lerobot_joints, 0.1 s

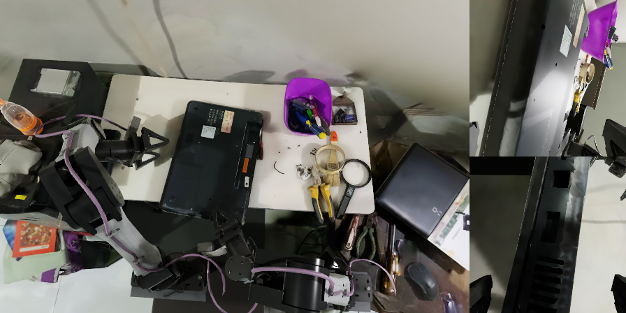R joints 83 123 22 80 47 -74, 166 101 143, 80 54 -26, 20 15 97, 89. L joints 34 123 82 -72 57 26, 348 291 198, 29 -82 -49, 18 -46 87, 90. Camera 56 58 1003, 33 1 -94, 6 -100 1
{"right_j1.pos": 82.6, "right_j2.pos": 123.2, "right_j3.pos": 21.5, "right_j4.pos": 79.8, "right_j5.pos": 46.8, "right_j6.pos": -74.4, "right_grip.pos": 99, "left_j1.pos": 33.5, "left_j2.pos": 123.1, "left_j3.pos": 82.1, "left_j4.pos": -72.1, "left_j5.pos": 57.5, "left_j6.pos": 25.9, "left_grip.pos": 100}

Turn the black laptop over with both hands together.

{"right_j1.pos": 80.0, "right_j2.pos": 126.3, "right_j3.pos": 24.1, "right_j4.pos": 81.8, "right_j5.pos": 43.1, "right_j6.pos": -76.3, "right_grip.pos": 100, "left_j1.pos": 34.3, "left_j2.pos": 128.4, "left_j3.pos": 83.6, "left_j4.pos": -77.2, "left_j5.pos": 62.2, "left_j6.pos": 33.6, "left_grip.pos": 100}
